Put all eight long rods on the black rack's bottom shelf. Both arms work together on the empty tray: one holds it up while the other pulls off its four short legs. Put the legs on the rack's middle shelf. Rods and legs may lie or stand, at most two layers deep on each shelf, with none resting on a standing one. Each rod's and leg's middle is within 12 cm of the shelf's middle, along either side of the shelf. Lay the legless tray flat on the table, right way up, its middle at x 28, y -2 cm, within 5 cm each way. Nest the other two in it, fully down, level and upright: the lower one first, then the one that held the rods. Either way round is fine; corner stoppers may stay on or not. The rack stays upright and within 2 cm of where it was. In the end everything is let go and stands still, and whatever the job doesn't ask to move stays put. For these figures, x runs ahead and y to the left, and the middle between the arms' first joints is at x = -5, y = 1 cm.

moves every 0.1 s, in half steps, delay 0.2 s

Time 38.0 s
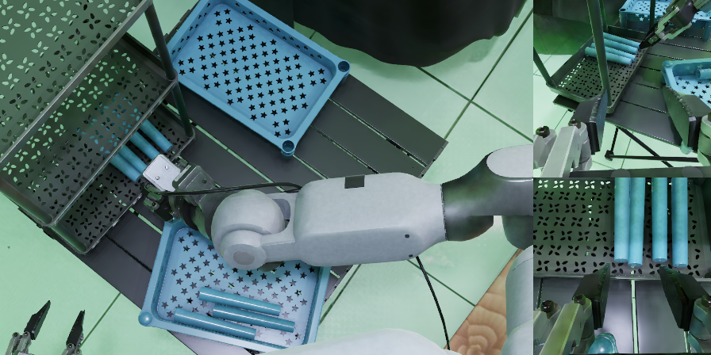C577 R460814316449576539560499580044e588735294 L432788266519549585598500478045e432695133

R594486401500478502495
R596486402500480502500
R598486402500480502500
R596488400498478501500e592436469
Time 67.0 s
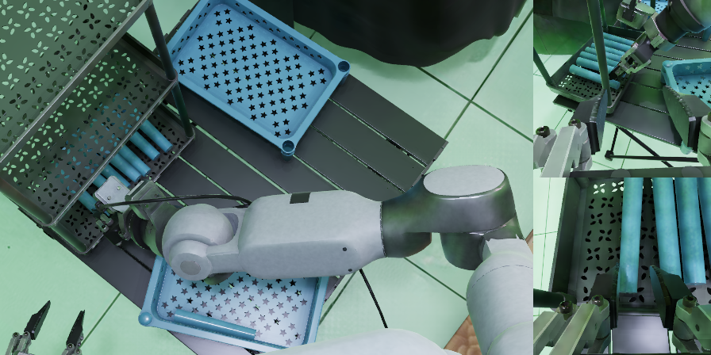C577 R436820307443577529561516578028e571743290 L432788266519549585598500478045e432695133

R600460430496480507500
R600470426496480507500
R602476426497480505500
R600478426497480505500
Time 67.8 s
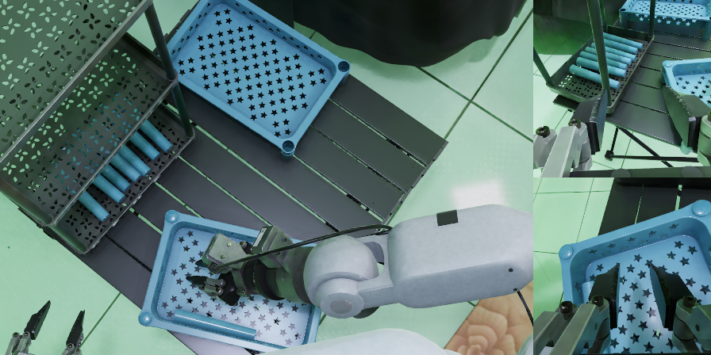C577 R481810275433574505534525591028e616724285 L432788266519549585598500478045e432695133

R586482445499486504500
R573484452499488504500
R547484468499490504500
R535490482500492502500
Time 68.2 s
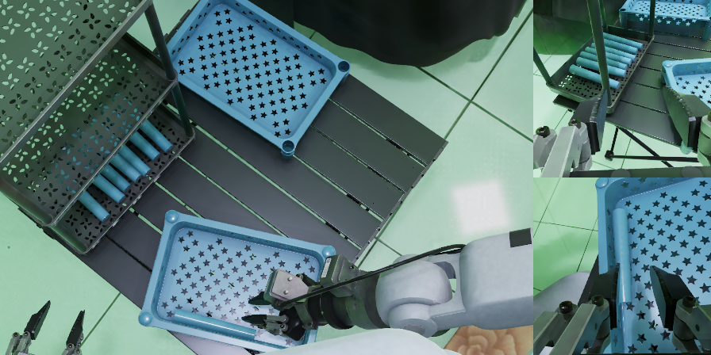C577 R499809262432573496524528593028e630713280 L432788266519549585598500478045e432695133

R511488498
R502492509
R493492513
R493492511
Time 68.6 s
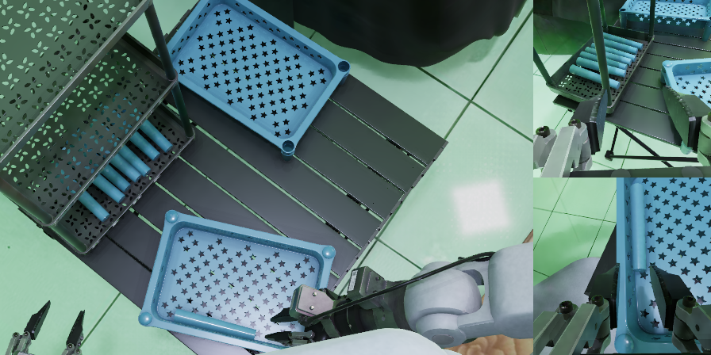C577 R503809260432573493521529593028e633709277 L432788266519549585598500478045e432695133

R493492511
R493492513
R493492513
R493492513
R493492513
R493492513
R494494509
R497496505
R498498501
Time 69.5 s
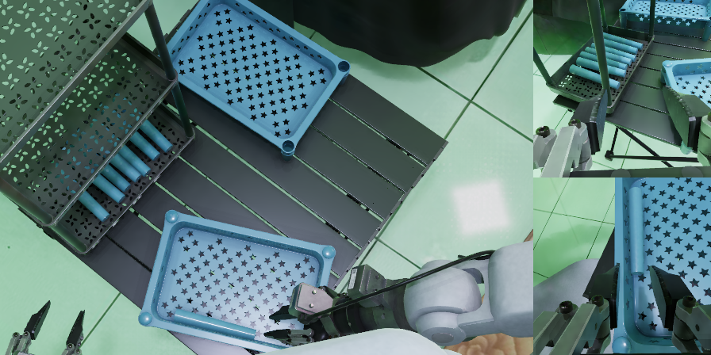C577 R502808261431572494521528594028e633709278 L432788266519549585598500478045e432695133

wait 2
R483520504496500501500
R465542508489500503500
R458564512485502503500
R457576516485502501500
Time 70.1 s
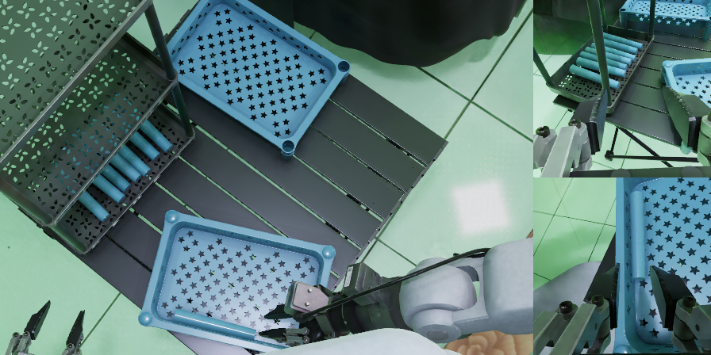C577 R498810261430571491520532592028e630713280 L432788266519549585598500478045e432695133

R459566508492500500500
R466556506
R476540498
R482530498
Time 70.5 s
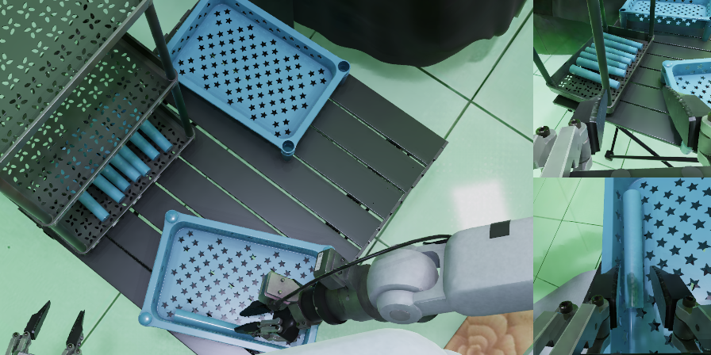C577 R489822262429569486520538590028e621722284 L432788266519549585598500478045e432695133

R492520500
R498516501
R502512507513502497500
R504508509526500494500
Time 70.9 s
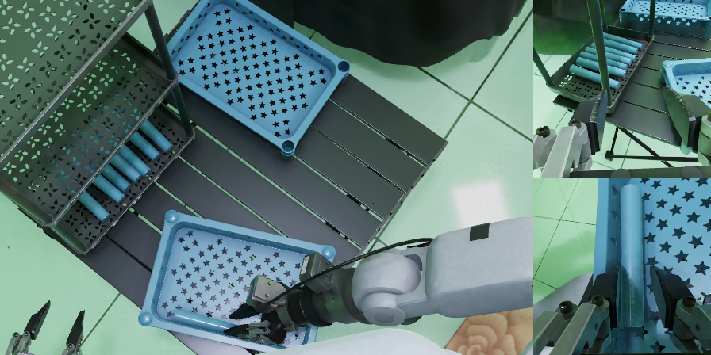C577 R487827263430570488521536591028e617726284 L432788266519549585598500478045e432695133

R503502497531500493500
R501500496533500492500
R500500490518498494472
R497498487502498499472
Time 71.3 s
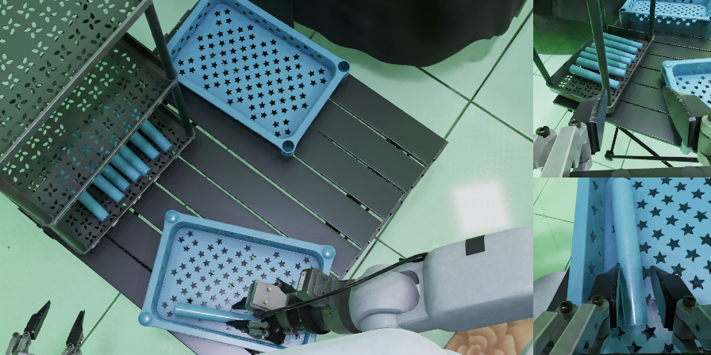C577 R487828265433575505523514596023e616727283 L432788266519549585598500478045e432695133

R500500498500500500482
R500500498500500500483
R500500498500500500483
R500502498500500500483
R502478500
R503454505
R500436510
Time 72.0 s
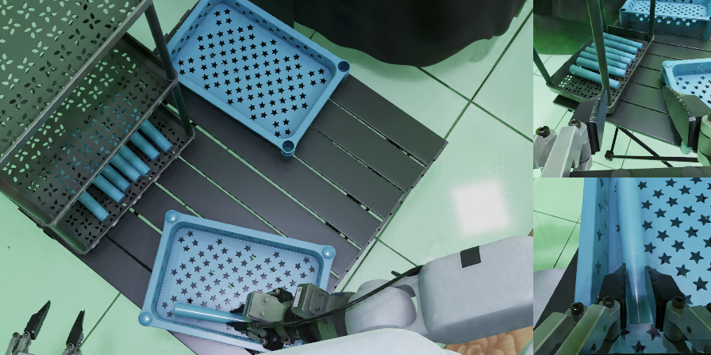C577 R487826264434575505522514597018e616727283 L432788266519549585598500478045e432695133

R497430512
R498456508
R497482503
hold
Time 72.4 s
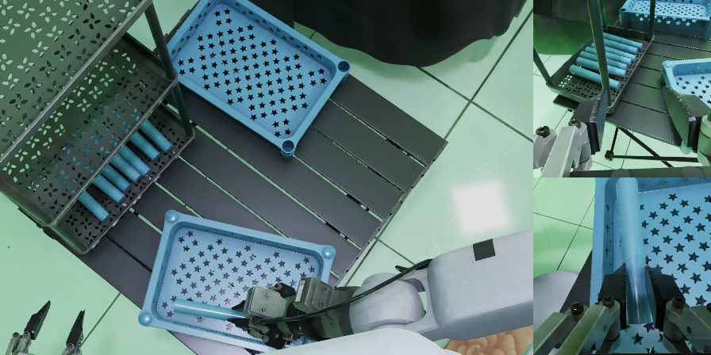C577 R487815265433574505522514597018e619724284 L432788266519549585598500478045e432695133

hold
R474500521497506503490
R445500538496514507490
R410500565495522511490
R393504575493524513490
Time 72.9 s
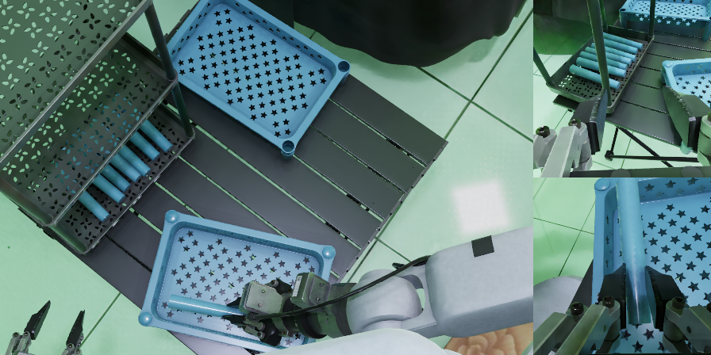C577 R482814269432573507526516595018e615726285 L432788266519549585598500478045e432695133

R382504587495526513490
R386506589495528513490
R385506585493528513490
R386508586493530513490
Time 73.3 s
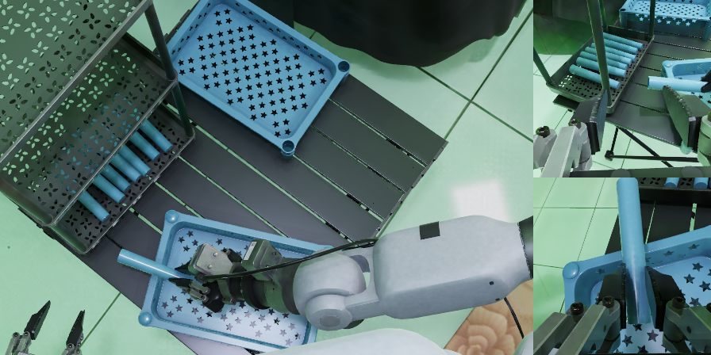C577 R459814284427566515540524588018e601736286 L432788266519549585598500478045e432695133

R386508586491526510490
R389514584490522506490
R402528579491512496490
R416540566489502487490
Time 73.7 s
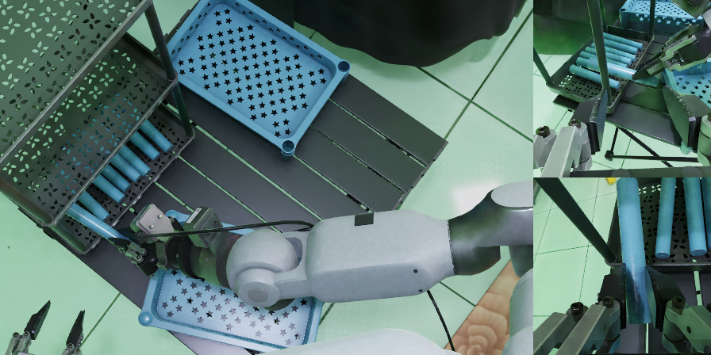C577 R433815300426563523553534577018e579744287 L432788266519549585598500478045e432695133

R451556548491498485490
R476566529495498488490
R500564510495500488490
R503546503496500491490
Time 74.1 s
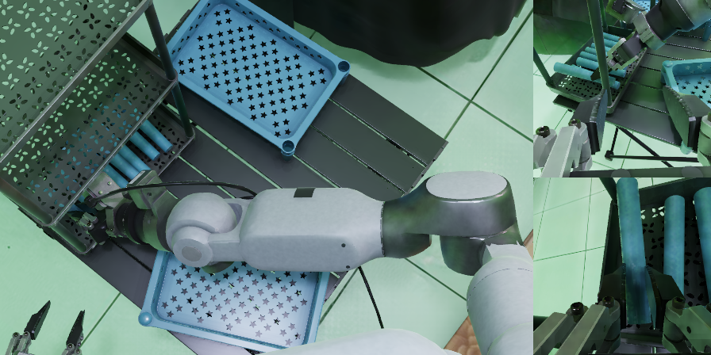C577 R423824307430569519555535576018e565745288 L432788266519549585598500478045e432695133

R502522500
R502510500
R502506500
R502506500
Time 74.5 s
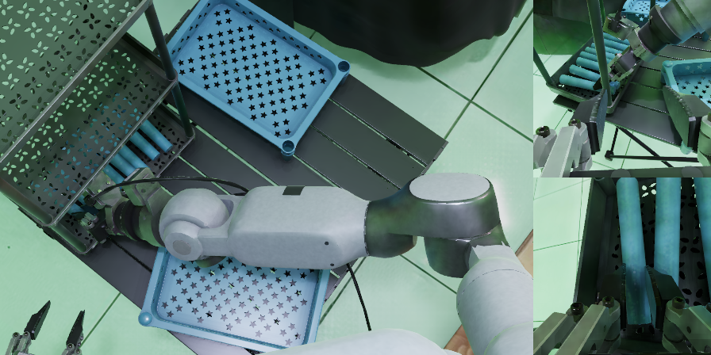C577 R423829307432572517556534576018e561746288 L432788266519549585598500478045e432695133

R504504501
R504504501
R502504500
R502504500
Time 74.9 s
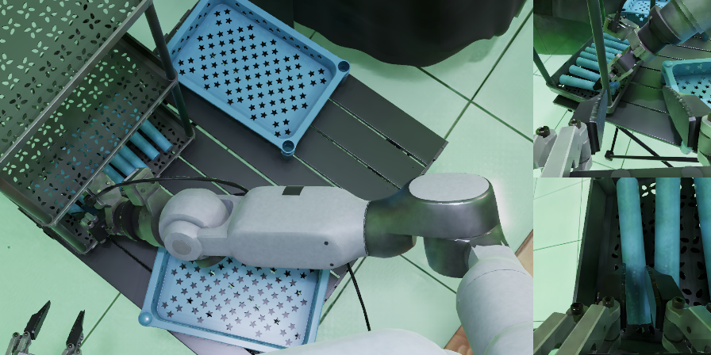C577 R423829307432572517556534576018e561746288 L432788266519549585598500478045e432695133

R502504500
R502504500
R502504500
R502504500
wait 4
R504500501500500500514
R504500499500500500510
R513478497500500500508
R525458498
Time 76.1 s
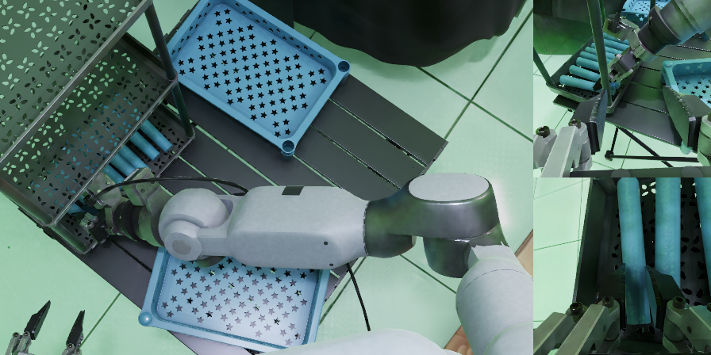C577 R422829306432571517555535576025e563745288 L432788266519549585598500478045e432695133

R545422501506492499500
R557394502510484500500
R585412523519470496500
R600434537527456492500
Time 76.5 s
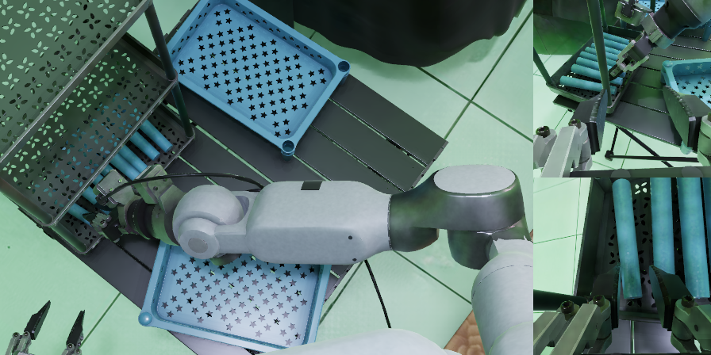C577 R436817308434573516551528581027e575738294 L432788266519549585598500478045e432695133

R613462552532452487500
R610472554534452486500
R609478549532450485500e559382552
R611480552532450485500e553380544
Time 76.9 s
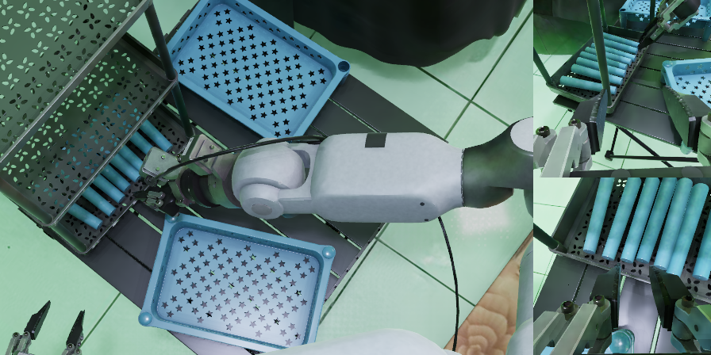C577 R456811316436576511526508596027e590723303 L432788266519549585598500478045e432695133

R611480558534452486500
R613484552532452485500
R611484550530452485500
R612482554532452485500
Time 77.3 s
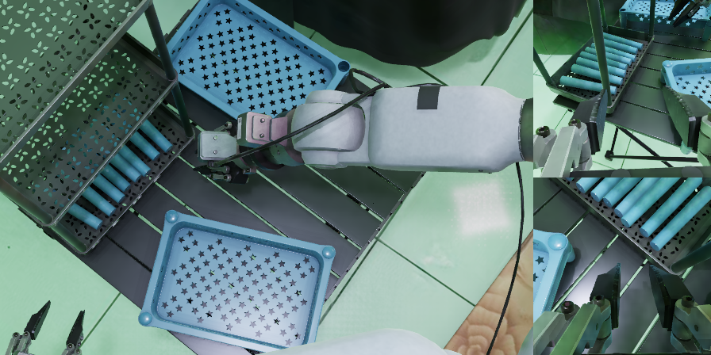C577 R482809328442581506485482597027e602701309 L432788266519549585598500478045e432695133

R612484556532452485505
R614486557533452483505
R612486556532454485500
R610484554530454485500
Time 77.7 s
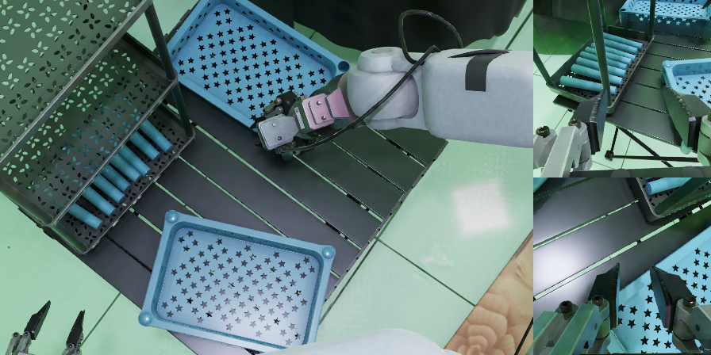C577 R502807337448585506454466582030e609688308 L432788266519549585598500478045e432695133

R598488547526460486500
R580488542523466489500
R559492527516476492500
R544492521512484495500
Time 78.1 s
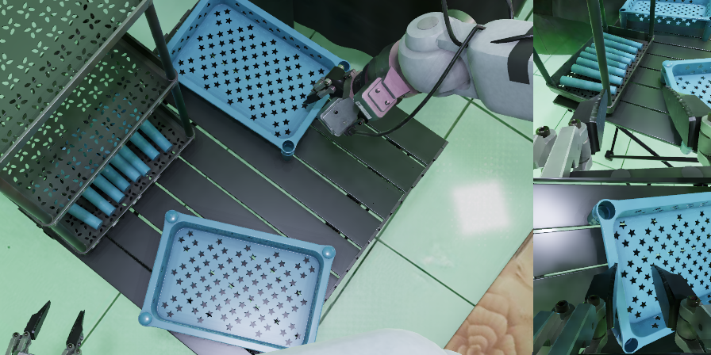C577 R523805348455589509428458555031e615680305 L432788266519549585598500478045e432695133

R517492508504490499500
R503496503
R496498499
R495498497
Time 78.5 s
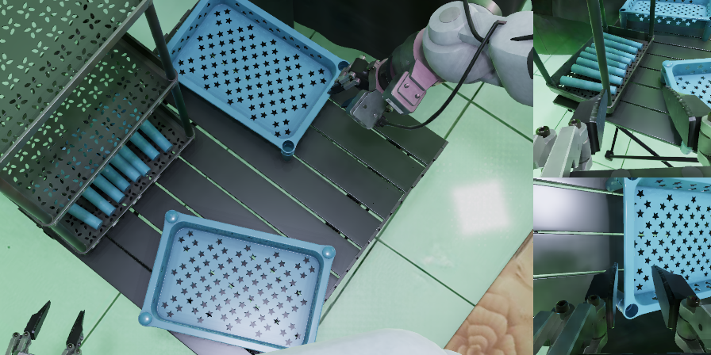C577 R528804350456589510425457550031e617678304 L432788266519549585598500478045e432695133

R495498497
R495498497
R495498497
R495498497
R495498497
R495498497
R497498497
R497498497
